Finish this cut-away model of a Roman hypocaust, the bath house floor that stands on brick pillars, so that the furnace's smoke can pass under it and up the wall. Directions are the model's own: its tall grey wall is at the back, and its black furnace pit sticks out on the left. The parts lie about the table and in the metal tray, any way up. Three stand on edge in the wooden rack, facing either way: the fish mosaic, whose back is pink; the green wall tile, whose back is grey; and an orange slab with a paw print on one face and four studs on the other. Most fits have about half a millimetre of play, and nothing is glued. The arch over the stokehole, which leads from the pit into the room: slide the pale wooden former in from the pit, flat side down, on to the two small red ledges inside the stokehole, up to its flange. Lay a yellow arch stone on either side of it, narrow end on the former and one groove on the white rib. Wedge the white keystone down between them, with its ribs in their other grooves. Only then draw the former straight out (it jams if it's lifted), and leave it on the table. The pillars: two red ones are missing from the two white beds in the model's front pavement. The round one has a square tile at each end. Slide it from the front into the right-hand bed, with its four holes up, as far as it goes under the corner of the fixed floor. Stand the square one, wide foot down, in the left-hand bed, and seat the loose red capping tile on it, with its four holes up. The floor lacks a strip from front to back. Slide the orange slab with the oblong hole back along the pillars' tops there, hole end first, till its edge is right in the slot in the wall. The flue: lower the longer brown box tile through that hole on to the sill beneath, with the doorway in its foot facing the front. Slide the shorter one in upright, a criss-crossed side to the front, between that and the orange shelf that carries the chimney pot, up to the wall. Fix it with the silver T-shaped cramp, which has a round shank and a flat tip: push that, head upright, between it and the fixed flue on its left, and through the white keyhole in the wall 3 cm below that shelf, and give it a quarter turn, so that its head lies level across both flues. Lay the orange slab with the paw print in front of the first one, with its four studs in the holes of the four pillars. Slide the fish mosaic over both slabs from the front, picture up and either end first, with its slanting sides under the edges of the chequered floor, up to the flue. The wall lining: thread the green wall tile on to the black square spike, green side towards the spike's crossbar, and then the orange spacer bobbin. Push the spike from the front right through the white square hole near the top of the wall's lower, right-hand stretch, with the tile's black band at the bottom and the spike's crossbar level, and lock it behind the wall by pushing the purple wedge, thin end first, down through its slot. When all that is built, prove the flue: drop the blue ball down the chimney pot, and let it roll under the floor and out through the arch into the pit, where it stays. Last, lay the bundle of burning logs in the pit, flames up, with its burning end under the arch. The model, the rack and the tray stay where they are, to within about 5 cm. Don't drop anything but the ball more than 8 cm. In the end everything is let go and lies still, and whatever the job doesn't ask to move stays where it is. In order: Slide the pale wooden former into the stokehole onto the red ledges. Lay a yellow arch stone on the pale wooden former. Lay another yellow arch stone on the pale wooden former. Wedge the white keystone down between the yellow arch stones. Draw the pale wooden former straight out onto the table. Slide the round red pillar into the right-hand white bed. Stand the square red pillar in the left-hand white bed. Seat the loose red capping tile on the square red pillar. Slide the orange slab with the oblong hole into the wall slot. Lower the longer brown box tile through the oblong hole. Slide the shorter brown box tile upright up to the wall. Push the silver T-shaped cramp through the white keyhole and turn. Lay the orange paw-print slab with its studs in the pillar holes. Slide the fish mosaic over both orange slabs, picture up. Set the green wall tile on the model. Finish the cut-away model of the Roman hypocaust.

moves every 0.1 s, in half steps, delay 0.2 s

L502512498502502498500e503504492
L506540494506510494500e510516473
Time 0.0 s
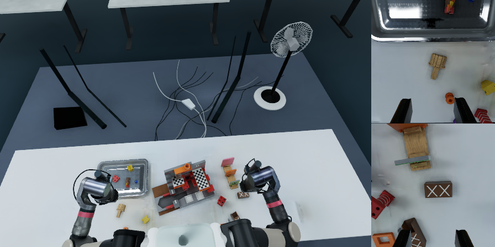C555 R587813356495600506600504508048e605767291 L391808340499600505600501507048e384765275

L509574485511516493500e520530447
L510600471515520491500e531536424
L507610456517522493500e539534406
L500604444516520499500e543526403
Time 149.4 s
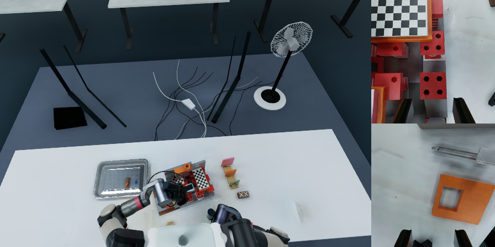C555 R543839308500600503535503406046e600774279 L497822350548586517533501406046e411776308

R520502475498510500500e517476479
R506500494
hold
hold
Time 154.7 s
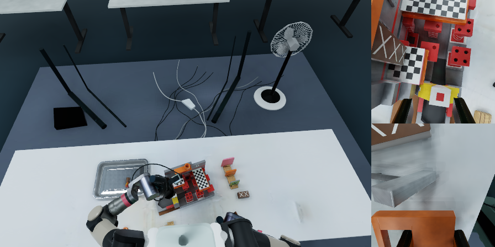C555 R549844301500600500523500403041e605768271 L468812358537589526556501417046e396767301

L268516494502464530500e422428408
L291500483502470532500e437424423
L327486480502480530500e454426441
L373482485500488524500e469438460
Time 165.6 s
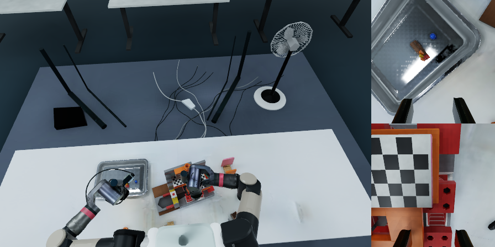C555 R509824355501600501533501406047e571755339 L404813356497594535576525439046e375746278

R509500483
R509502481
R509502481
R509502481
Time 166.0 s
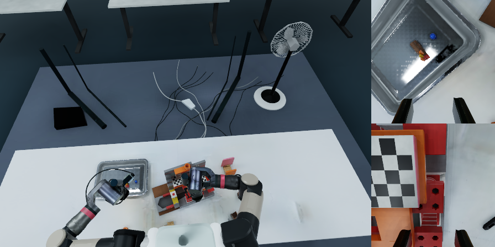C555 R510824352501600501533501406047e573755338 L404813356497594535576525439046e375746278

R507500486
R504508494e502494502
R502516498e500496502
R502520500
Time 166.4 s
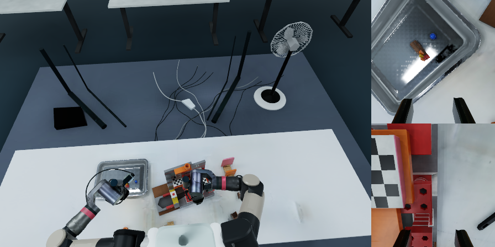C555 R511825349501600501533501406047e574756337 L404813356497594535576525439046e375746278

R502520500
R502514498
R498506506
R495502514
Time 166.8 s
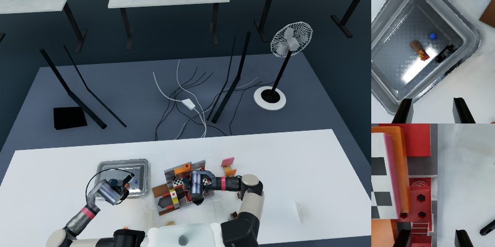C555 R512829349502600501533501406047e573756337 L404813356497594535576525439046e375746278

R493500518
R491498519
R491498517
R493498516
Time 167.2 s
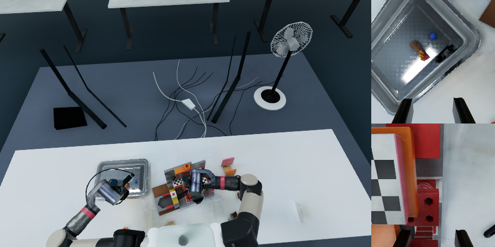C555 R511829352502600501533500406047e572756338 L404813356497594535576525439046e375746278

R495498514
R493498512
R493498512
R493498510
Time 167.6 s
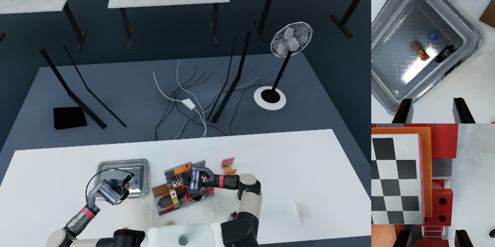C555 R510829355502600501533500406047e571756338 L404813356497594535576525439046e375746278

R495498510
R495498508
R495498508
R495498508
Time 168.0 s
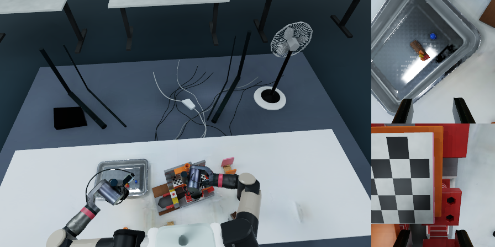C555 R509829357502600501533500406047e570755339 L404813356497594535576525439046e375746278

R495498508
R496498506
R496498506
R496498506
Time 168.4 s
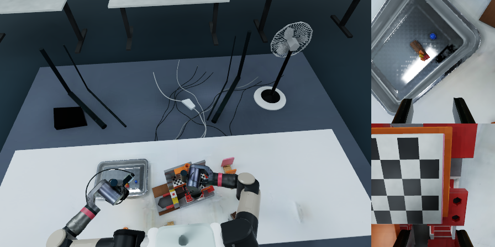C555 R509829358502600501533500406047e569755339 L404813356497594535576525439046e375746278

R496498506
R496498504
R496498506
R496498506
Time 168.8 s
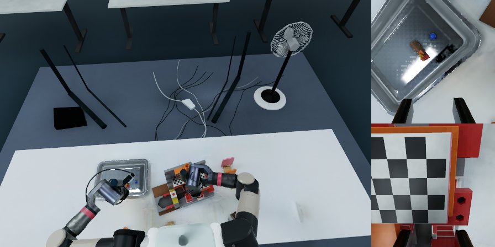C555 R508829359502600501533500406047e568755339 L404813356497594535576525439046e375746278

R498498506
R498498504
R496498506
R496498504
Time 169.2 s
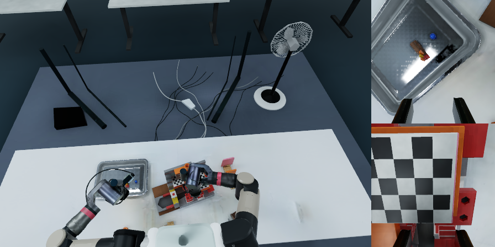C555 R508829360502600501533500406047e568755340 L404813356497594535576525439046e375746278

hold
hold
hold
hold
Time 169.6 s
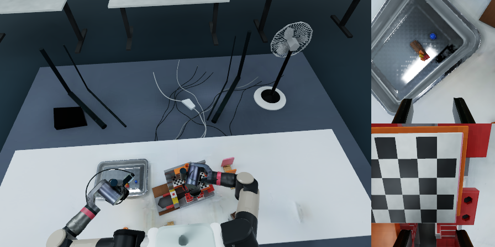C555 R508829360502600501533500406047e567755340 L404813356497594535576525439046e375746278

R498500502
R498500504
R498500506
R498500506
R498500506
R500500506
R500500506
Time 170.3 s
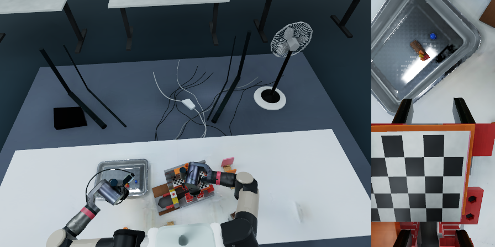C555 R507829361502600501533500406047e567755340 L404813356497594535576525439046e375746278

R498500504
R498500504
R498500504
R500500504
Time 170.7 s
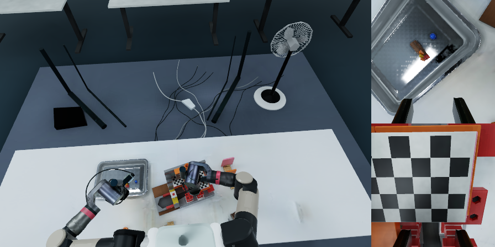C555 R507829362502600501533500406047e566755340 L404813356497594535576525439046e375746278

R498500504
R498500506
R498500506
R497498508
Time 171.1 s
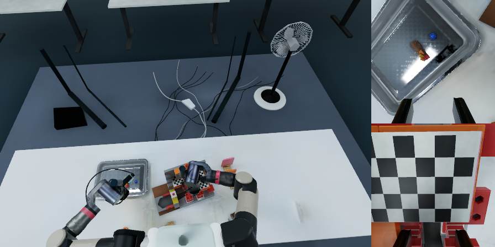C555 R507829363502600501533500406047e566755340 L404813356497594535576525439046e375746278

R497498510
R500500500500500500500
hold
hold
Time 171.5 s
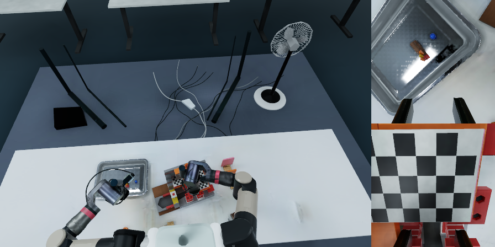C555 R507829363502600500533499406047e565755340 L404813356497594535576525439046e375746278

hold
hold
R504496496
R505490490
R505476488
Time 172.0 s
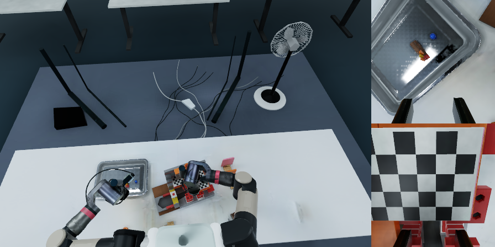C555 R507828363502600500533500406047e566754340 L404813356497594535576525439046e375746278

R503466490
R502446494
R503432492
R502454498
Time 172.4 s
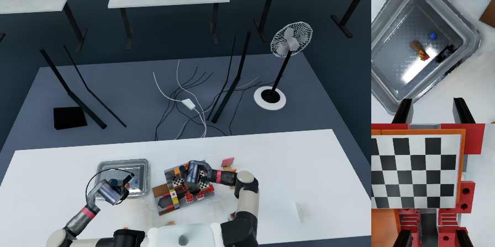C555 R507822360502600500533499406047e567752341 L404813356497594535576525439046e375746278

R500486500
hold
hold
hold
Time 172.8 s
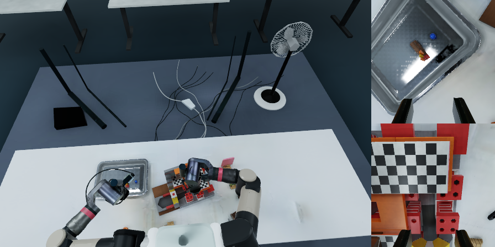C555 R507816360502600500533500406047e569750342 L404813356497594535576525439046e375746278

R498502496e500502500
R493506487496500504500e500510496
R484510475493500510500e505524488
R476514464489502515500e509536481
R469518456487504519500e510546475
R465518449486506523500e514554465
R462514443484508529500e517560455
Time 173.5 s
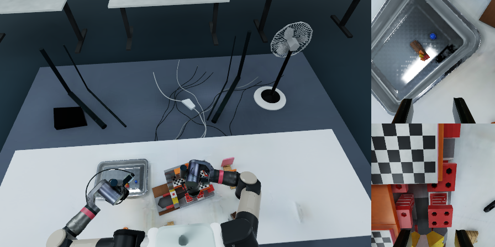C555 R503818354492600494532497405047e570756338 L404813356497594535576525439046e375746278

R462510443482512531500e520564445
R464508445482516533500e519568435
R467504450484522535500e521568425
R479500458484526535500e524566413
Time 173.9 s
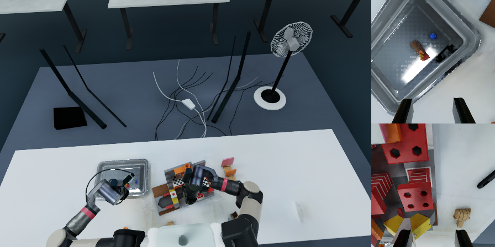C555 R495820343470594484525492404047e574768327 L404813356497594535576525439046e375746278

R490496469484532533500e523562403
R503496480486538531500e519556395
R519498487486542527500e520546385
R536504495488546523500e518536379
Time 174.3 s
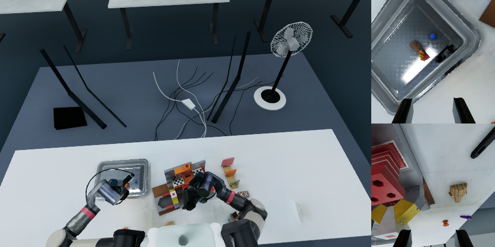C555 R493820337446583485506486401047e578780309 L404813356497594535576525439046e375746278

R556508502491550517500e515526373
R576514501491552511500e511514368
R594518499494552506500e509502366
R613524492494552500500e505488368
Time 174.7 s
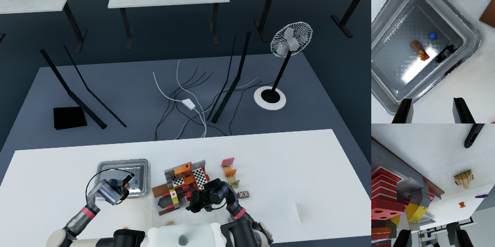C555 R503821337433574501475478406047e581786284 L404813356497594535576525439046e375746278

R625526485494552494500e501478370
R634526473495552488500e497466375
R639522462495548484500e494458383
R640518452493544479500e491452393
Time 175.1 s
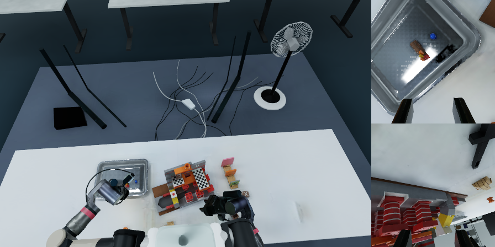C555 R528825335440577523442478422047e582782259 L404813356497594535576525439046e375746278

R636512445494538476500e487448405
R628504441494534474500e486446417
R616498440496530476500e485446427
R602494441496524478500e484448439
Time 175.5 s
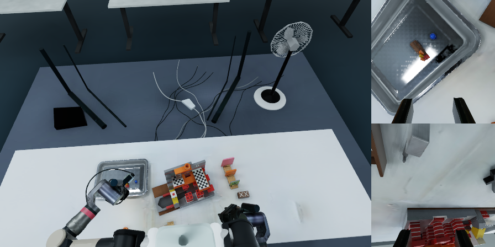C555 R556828324461586534420487442047e580773239 L404813356497594535576525439046e375746278

R588492446493518479500e485456451
R569490457495514482500e486464465
R548490467497510486500e490472473
R527494480499506492500e493482483
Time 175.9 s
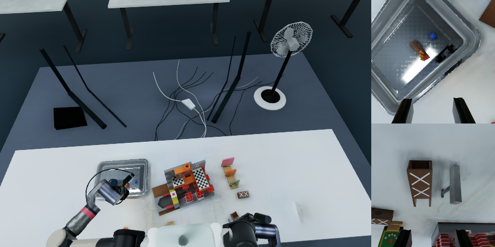C555 R574826314479591535411497454047e577764229 L404813356497594535576525439046e375746278

R513498491e496494494
R504500498
hold
hold
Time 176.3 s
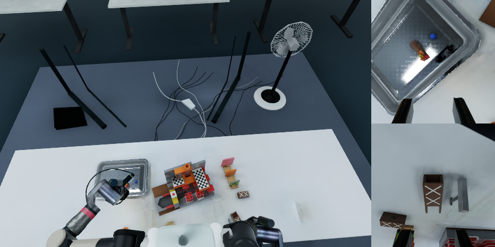C555 R577825311483592535410500456047e576762226 L404813356497594535576525439046e375746278

hold
R502524500e496510504
R502574500e485524511
R496586500e483528513
R492548499e491516509
R496510502
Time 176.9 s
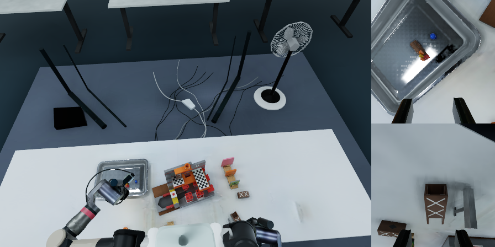C555 R578836311484592535410501457047e575764227 L404813356497594535576525439046e375746278

hold
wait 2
R498508504
R498514506
R495518508e521498510
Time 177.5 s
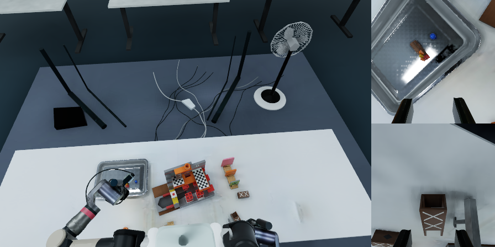C555 R577838312484592535410500457047e574765228 L404813356497594535576525439046e375746278

R495518508e526496508
R498518506
R498518506
R495518508
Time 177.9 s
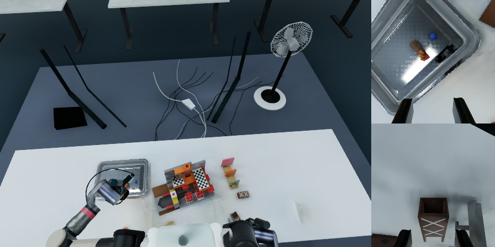C555 R577842313484592535410500457047e577766230 L404813356497594535576525439046e375746278

R495518508e515502511
R495518508e517500511
R498518506498500500500
R496518506
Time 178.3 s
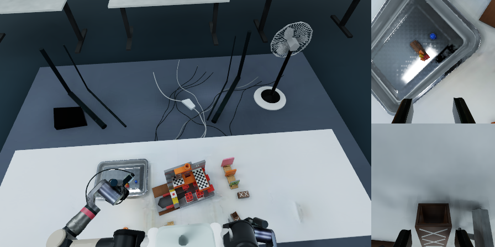C555 R576845315484592535410500457047e578767231 L404813356497594535576525439046e375746278

R496516506
R498512504
R498504502500500500460e510496503
R498502500500500500460e510494501
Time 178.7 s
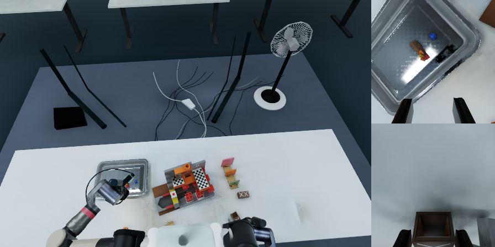C555 R576848316484592534410500457047e579768233 L404813356497594535576525439046e375746278

R500500498500500498465
R502500498500500500465
R500500498500500500465
R502492498
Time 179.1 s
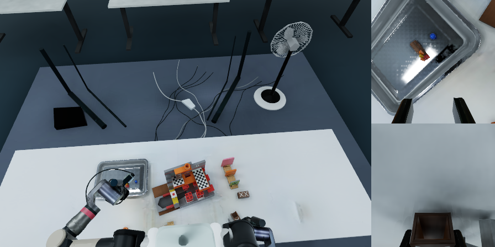C555 R575848316483592535410500457036e580768233 L404813356497594535576525439046e375746278

R500484500
R500480500
R502480500
R502480498
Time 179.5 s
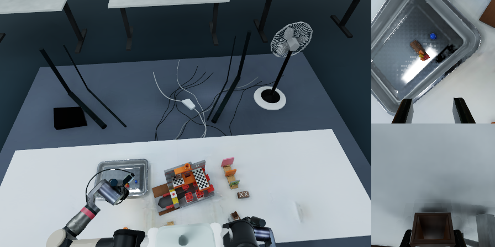C555 R575846316484592535410500457036e580767233 L404813356497594535576525439046e375746278

R500480500
R500480500
R500484500
R500492498
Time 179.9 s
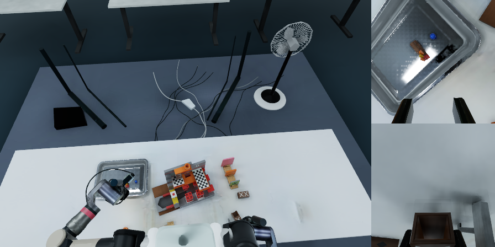C555 R575842316484592535410500457036e581766232 L404813356497594535576525439046e375746278

hold
hold
hold
R500464500
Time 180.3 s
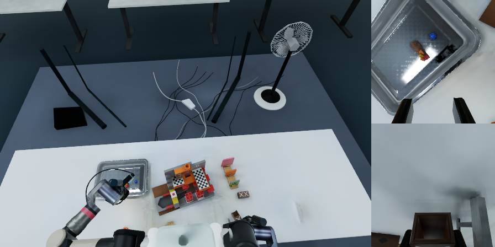C555 R575841316484592535410500457036e581764231 L404813356497594535576525439046e375746278

R500430500
R502416502
R502416500
R502450500
R502486500
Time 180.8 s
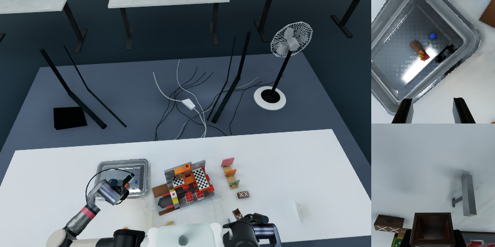C555 R575825316484592534409500458036e584761230 L404813356497594535576525439046e375746278

hold
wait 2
R496500504502500502490e500500500
R481496513505502508490e500504502
R458492527509506519490e500510506
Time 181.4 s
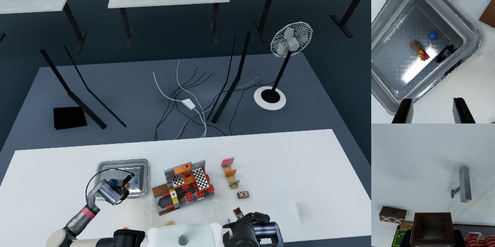C555 R575823316484592535410500457036e585760230 L404813356497594535576525439046e375746278

R437484544514508529490e499516510
R420476557519510537490e497520514
R405464564521514548490e497522516
R395450569522516556490e497526520
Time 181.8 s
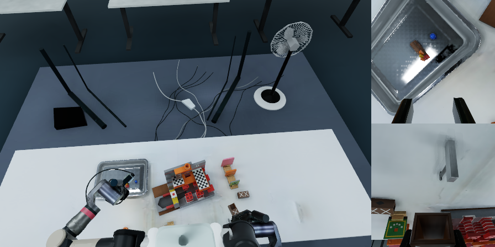C555 R563820324469584545408487462036e585762231 L404813356497594535576525439046e375746278

R393434575522520564490e494530522
R395420575519522570490e494532526
R403406573517524575490e494534530
R413396570512526583490e492534532
